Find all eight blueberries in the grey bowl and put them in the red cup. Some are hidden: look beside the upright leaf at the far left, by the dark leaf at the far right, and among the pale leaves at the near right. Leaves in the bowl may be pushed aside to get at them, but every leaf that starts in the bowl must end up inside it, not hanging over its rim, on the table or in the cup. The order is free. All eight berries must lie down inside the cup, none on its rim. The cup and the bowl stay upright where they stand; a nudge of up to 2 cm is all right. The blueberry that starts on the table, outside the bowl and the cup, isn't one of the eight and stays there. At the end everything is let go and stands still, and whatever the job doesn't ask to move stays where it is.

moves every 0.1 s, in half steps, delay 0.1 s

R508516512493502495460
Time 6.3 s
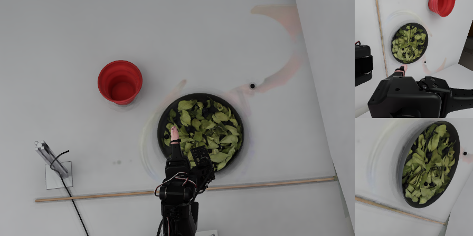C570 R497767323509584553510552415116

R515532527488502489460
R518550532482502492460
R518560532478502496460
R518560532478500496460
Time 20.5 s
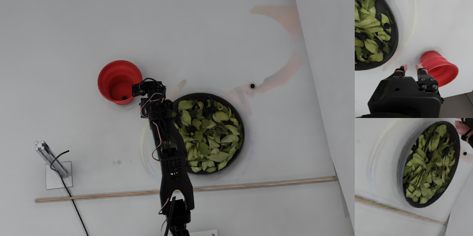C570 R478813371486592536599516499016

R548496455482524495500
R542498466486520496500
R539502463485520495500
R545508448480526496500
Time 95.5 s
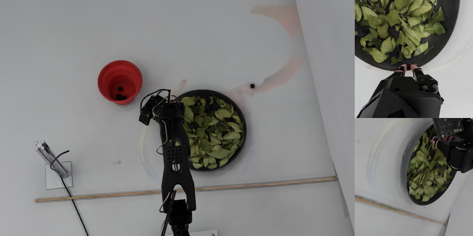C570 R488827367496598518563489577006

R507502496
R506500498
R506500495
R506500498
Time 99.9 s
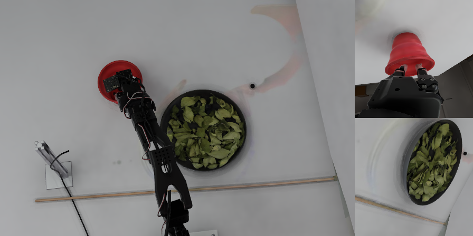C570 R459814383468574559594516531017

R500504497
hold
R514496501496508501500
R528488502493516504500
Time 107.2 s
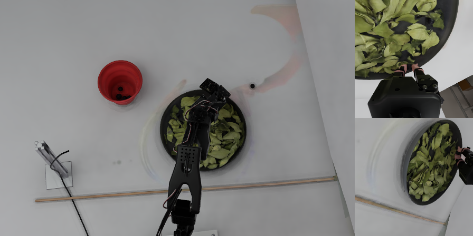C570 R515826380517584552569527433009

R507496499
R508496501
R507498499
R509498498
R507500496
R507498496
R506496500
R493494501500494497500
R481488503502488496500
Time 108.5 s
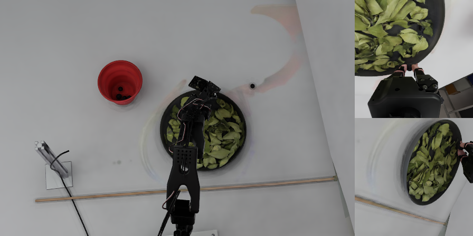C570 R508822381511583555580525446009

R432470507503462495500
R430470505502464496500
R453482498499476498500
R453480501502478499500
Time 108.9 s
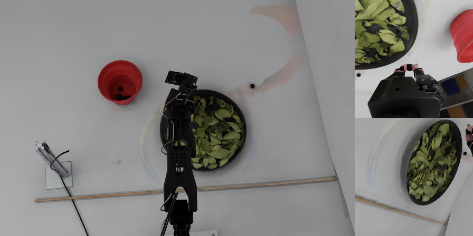C570 R495816383500581559591524467009

R440474502502472499500
R446476502502474499500
R443478505506472498500
R436480506507466496500
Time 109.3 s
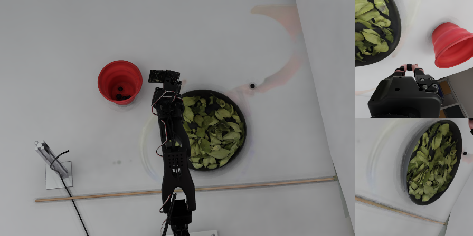C570 R484812383490581558596524483009

R454488503504478499500
R455500500504478499500
R448508501506470495500
R456506498505476496500
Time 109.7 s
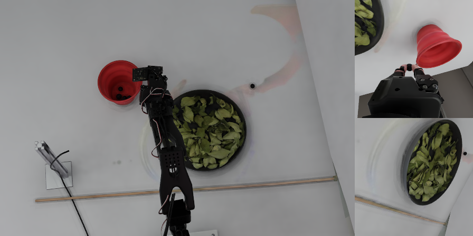C570 R474810384480577561597523502009

R466510495503480495500
R468512496505480493500
R466514498505480496500
R472510498505484496500
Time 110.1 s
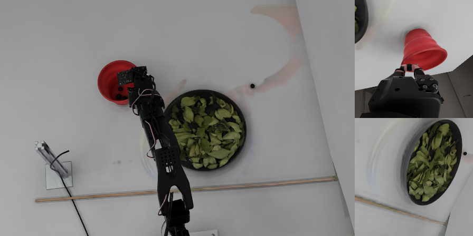C570 R466811384474575560596520517009

R479510497503488497500
R483510496502490496500
R485510495502490496500
R486508496502490496500
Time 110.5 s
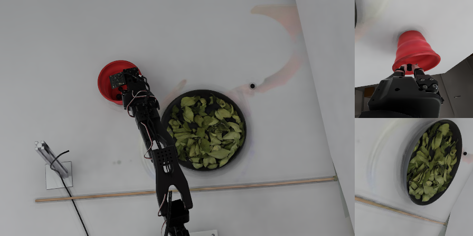C570 R462813384470574560595519524009

R486510496500490497500
R488508495500490497500
R490506495500492497500
R495502497
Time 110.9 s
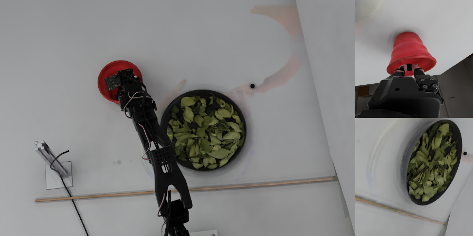C570 R460814384468574559594518529009

R499504498
R500504497
hold
hold
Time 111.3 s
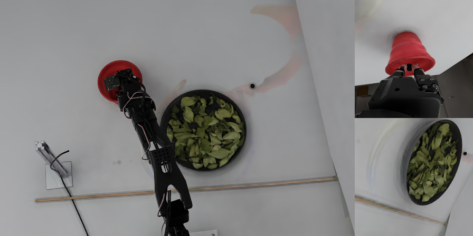C570 R459814384468574559594518529009

hold
hold
hold
hold
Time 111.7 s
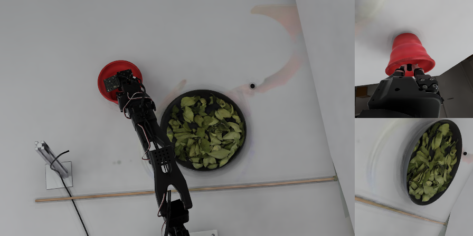C570 R459815383468574559594517530009

hold
hold
R498498501500500500514
R500500500500500500512
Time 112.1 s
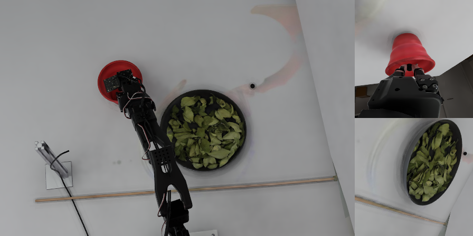C570 R459815383468574559594517530010

R500500500500500500508
hold
hold
hold
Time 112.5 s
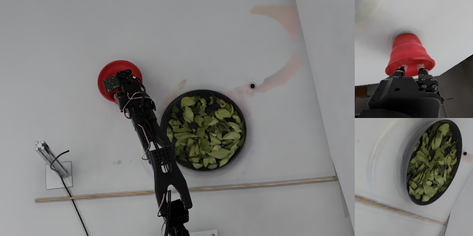C570 R459815383468574559594517530019

R508490501497508503500
R517484501492516507500
R534484499487524506494
R547490496480528504494
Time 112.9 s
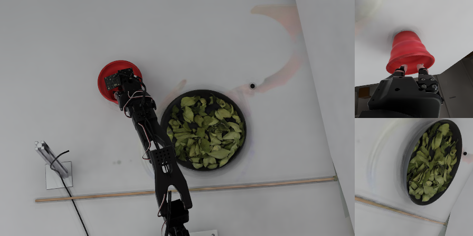C570 R460812383468575558595520526019

R561496497480532501500
R561500494483532502500
R565508489482534500500
R565510489482534500500
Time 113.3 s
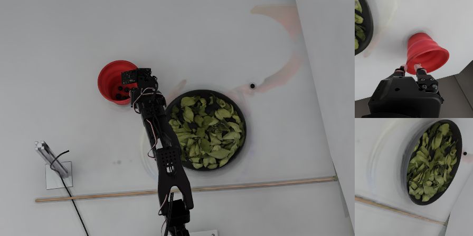C570 R471811382478582554597524503014

R562516489482534500500
R559522488483534502500
R555528487484534500500
R551534485483534502500
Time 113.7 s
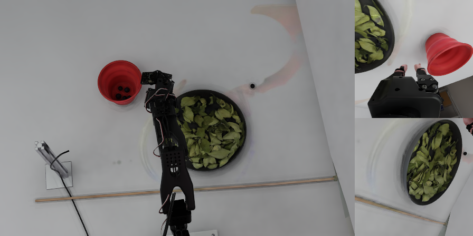C570 R481814380489587547595524479014

R550540488483534502500
R545546487483530502500
R533534489489522502500
R525524492493518501500
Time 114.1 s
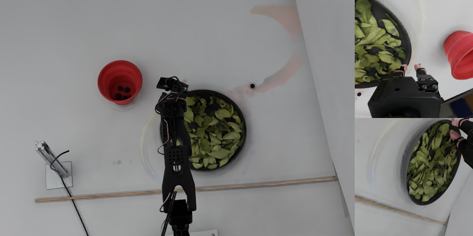C570 R489821377496592539588522458014

R523524493493518501500
R525528492493516501500
R517518495496512501500
R513516497497508500500
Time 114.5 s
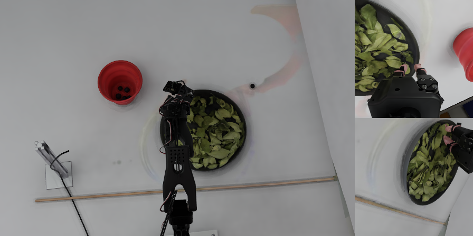C570 R492825376499593536584521449014

R510516499
R510518499
R511516501500506500500
R513518502500506500500
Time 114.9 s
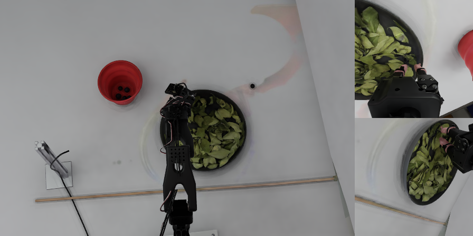C570 R493828375499594534583520448014

R510512502
R507508499
R509504498
R507504499
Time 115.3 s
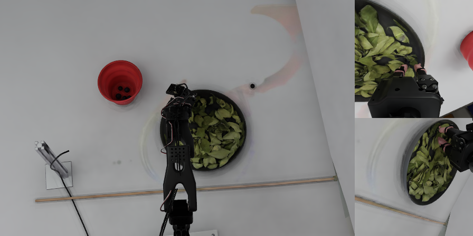C570 R494830376500594535583520448014

R506502500
R507504499
R507504499
R507504499
R507502499
R506502500
R507500502
R507504499
R506502500
R508502501
R507502499
R509514498
R511526498497506500500
R514530495496506498500
R513524497497506500500
R510518496
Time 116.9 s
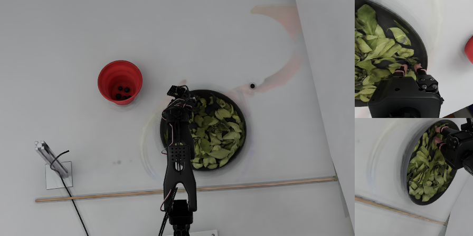C570 R495833376500594535582520447014

R507516496
R509512495497504500495
R508512493497504500495
R506510492494504500495
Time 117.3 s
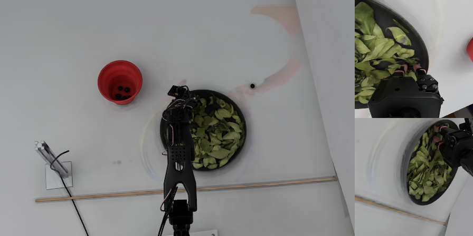C570 R495834377500593536582520447012

R506508492496504501495
R506508492497504500495
R506508495497504500495
R506508495497504500495
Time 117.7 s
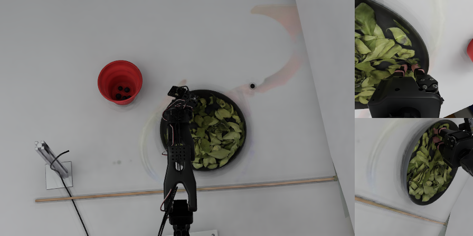C570 R495834376500593536582520447009

R508496493497504500506
R508488491
R506468492
R507452496
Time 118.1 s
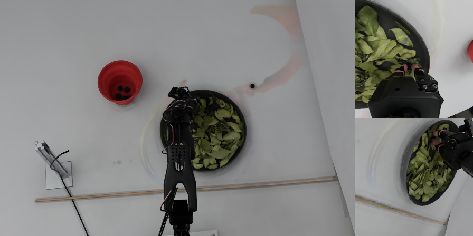C570 R495833375500594533582519446009

R505464503
R504488502
R507504496
R507502499
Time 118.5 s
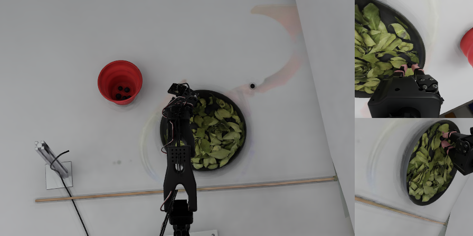C570 R495827375500594535582520446009

R504502499
R504502499
R506502498
R507502499
R506502498
R507502499
R506502498
R506502500
R504502499
R496492501503496500500
R487480506506488498500
R472464511511478498500
R459454514514470498500
